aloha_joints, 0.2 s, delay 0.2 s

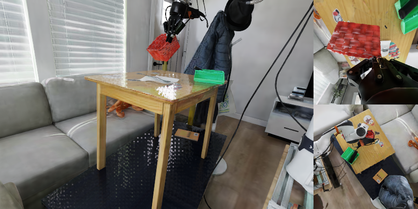R joints -17 13 16 -82 11 99 -87, 649 28 194, 8 24 -97, -99 9 -6, 11. Camera 79 701 146, 64 -70 -32, -72 -69 7
[-0.289, 0.232, 0.278, -1.430, 0.193, 1.728, -1.518, 0.13]

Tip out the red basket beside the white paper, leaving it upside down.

[-0.215, 0.059, 0.314, -1.669, 0.101, 1.843, -1.296, 0.00]
